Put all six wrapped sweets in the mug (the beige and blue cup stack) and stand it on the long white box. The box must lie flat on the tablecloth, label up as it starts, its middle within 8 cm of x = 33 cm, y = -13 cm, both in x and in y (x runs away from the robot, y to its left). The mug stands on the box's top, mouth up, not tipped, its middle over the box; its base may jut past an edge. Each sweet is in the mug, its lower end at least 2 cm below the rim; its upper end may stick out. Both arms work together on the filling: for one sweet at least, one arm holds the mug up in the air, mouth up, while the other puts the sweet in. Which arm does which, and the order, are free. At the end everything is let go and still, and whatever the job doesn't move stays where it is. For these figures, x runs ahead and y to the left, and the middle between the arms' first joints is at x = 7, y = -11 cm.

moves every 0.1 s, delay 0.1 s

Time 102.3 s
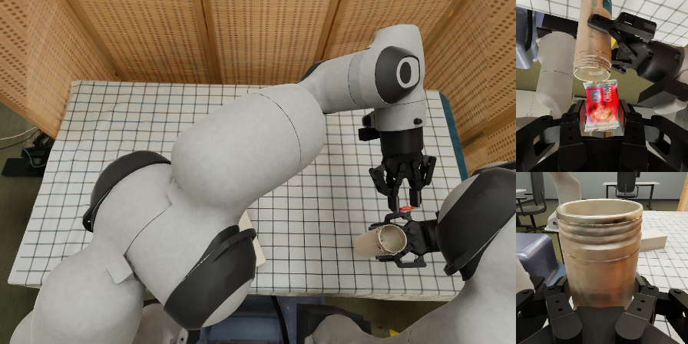C569 R575677267405530490490500600063e572561248 L579639280519555418597503525037e477578259

L498498472494500495490
L499497475495500495490
L499496476495500495490
L499496478496500495490
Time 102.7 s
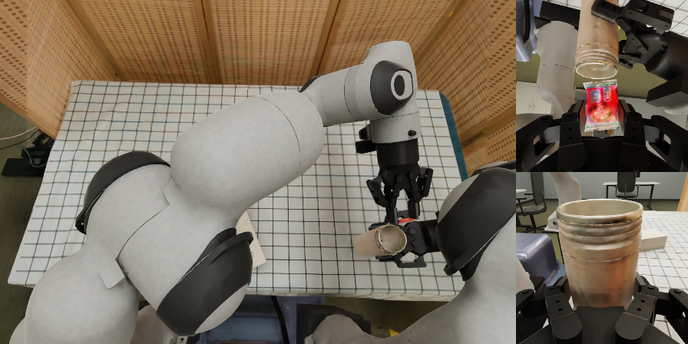C569 R575677267405530490490500600063e572561248 L579641275519550416597504524037e476577258

L499496479496500495490
L500495480496500495490
L500495480496500495490
L500495483497500495490
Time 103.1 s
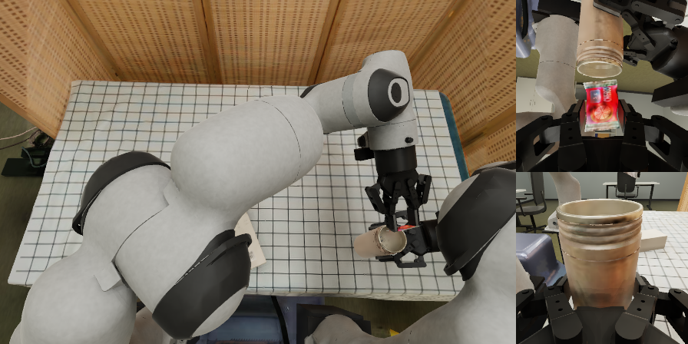C569 R575677267405530490490500600063e572561248 L578642272519547414597503523037e476576258

L500494485498499496490
L500493488499499496490
L501492489499499496490
L501491490499500496490
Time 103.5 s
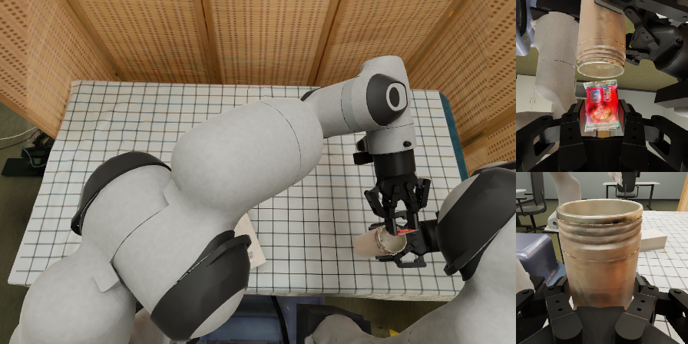C569 R575677267405530490490500600063e572561248 L578642270519546413597503524037e476576257

L501491490499500496490
L500493491499500497490
L499496494
L499498497
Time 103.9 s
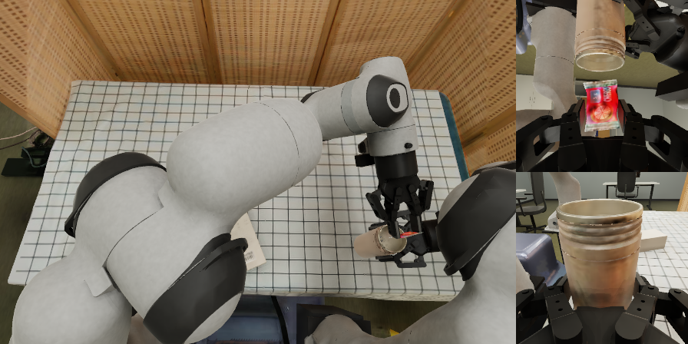C569 R575677267405530490490500600063e572561248 L579640268521545413597500523037e475574257

hold
hold
hold
hold
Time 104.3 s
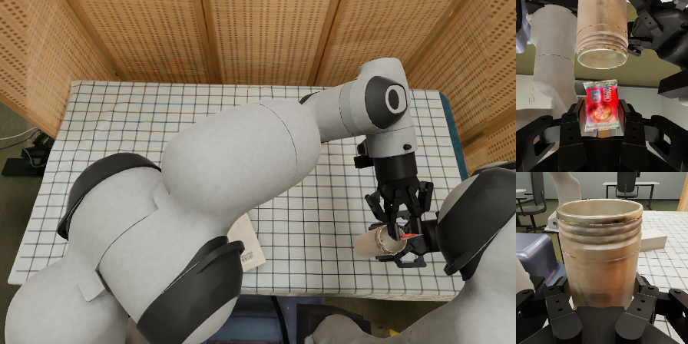C569 R575677267405530490490500600063e572561248 L578640268521544413597500524037e474574256

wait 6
L501507500
L501512500
L501517500
L500521499
L499522499
L499522498
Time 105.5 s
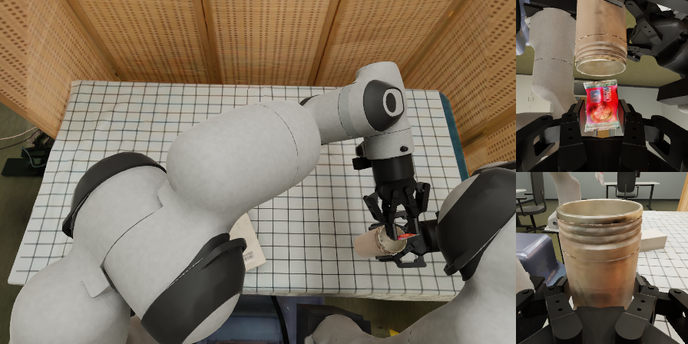C569 R575677267405530490490500599063e572561248 L578644268522544413597500524037e475575257

L499522498
L499521498
L499516498
L499511499
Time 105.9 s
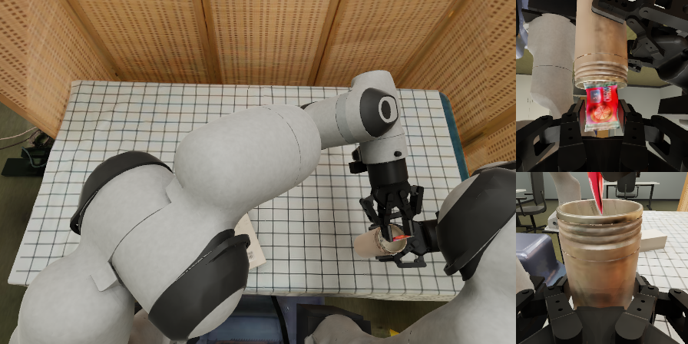C569 R575677267405530490490500599063e572561248 L578649268522543413597500525037e476576258

L499507499502501500531
L499504499502501500531
L499503498502501501531
L498502498501501501524
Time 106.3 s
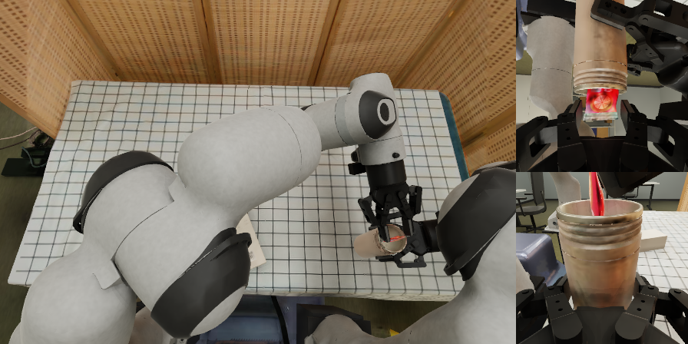C569 R575677267405530490490500599063e572561248 L579650268522543413597500525052e476576258

L497489501502502500516
L494476504503502500508
L486480516507505498500
L476487526511509497500
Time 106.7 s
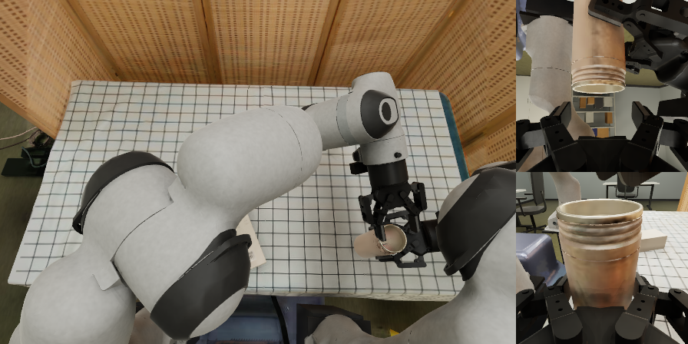C569 R575677267405530490490500599063e572561248 L579648269522545414597498524068e476576258

L468499534513511496500
L464508539513512496500
L463514540513513496500
L464516539513513496500
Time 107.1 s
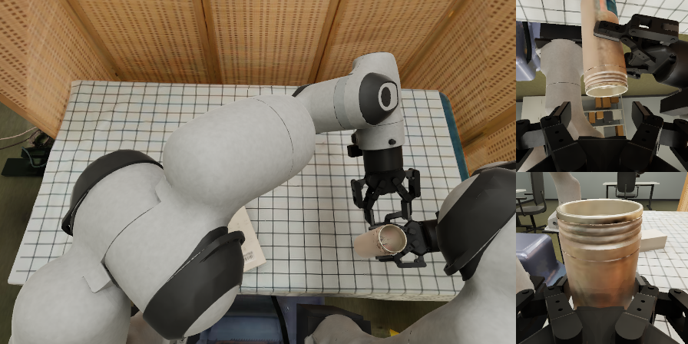C569 R575677267405530490490500599063e572561248 L572649279518556419598489514068e474575258

L466517538513514496500
L468517538513514496500
L469518539513513496500
L470518540513513495500
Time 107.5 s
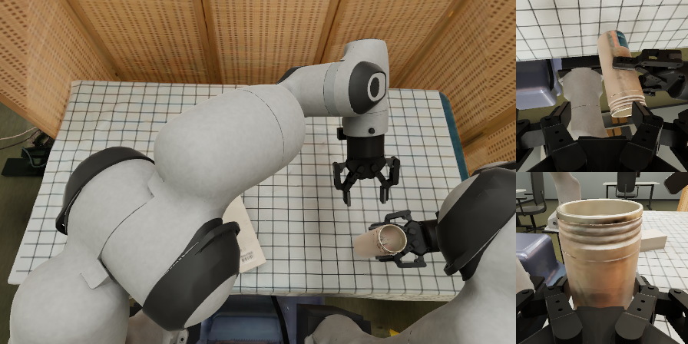C569 R575677267405530490490500599063e572561248 L563654289512566426599483500068e472575260

L470520542513512495500
L471521543514512495500
L471521543514512495500
L471521542514512495500
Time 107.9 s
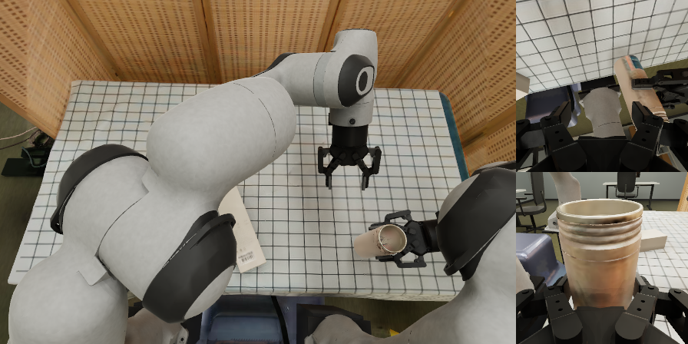C569 R575677267405530490490500599063e572561248 L555659300508575434596477486068e471575261

L471521541514512495500
L470522540514512495500
L469522540514512495500
L468522539514512495500
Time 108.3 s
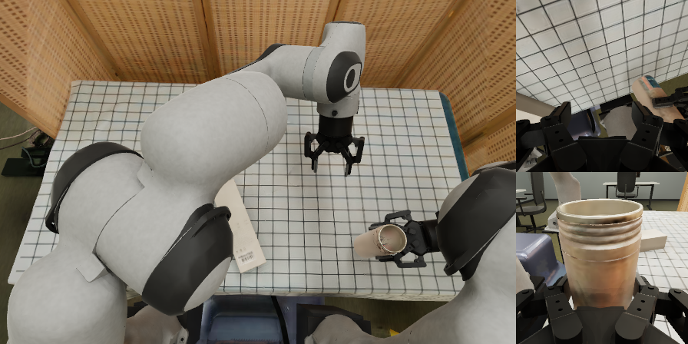C569 R575677267405530490490500599063e572561248 L548665312507583444592474472068e470575262

L467520538514511496500
L466519537514511496500
L465518537514511496500
L464517536515512496500
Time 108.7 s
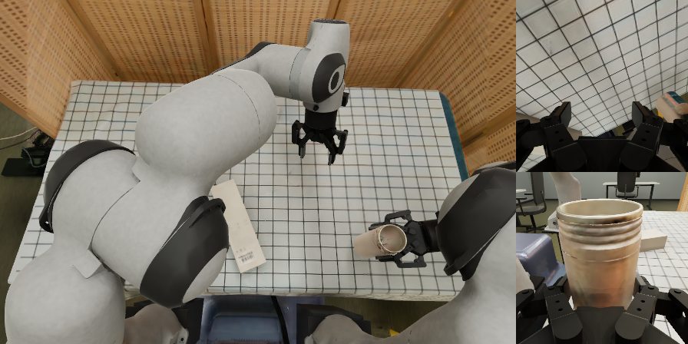C569 R575677267405530490490500599063e572561248 L542672323507588454588473460068e468575263

L463516535515512495500
L463515535515512495500
L463514534514511496500
L463514534514511496500
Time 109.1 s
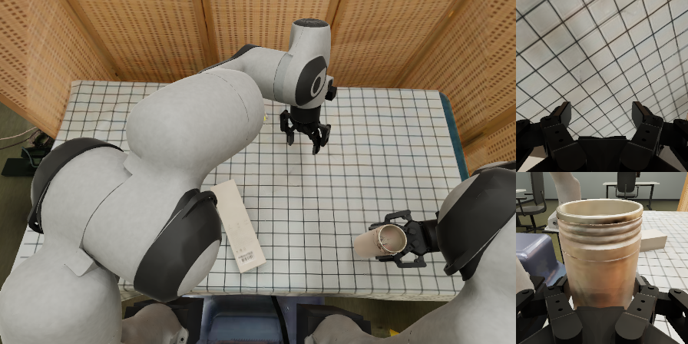C569 R575677267405530490490500599063e572561248 L533679336509594468580474445068e466574264

L463514534514511496500
L464514534514512496500
L463514533514512496500
L464514533514511496500
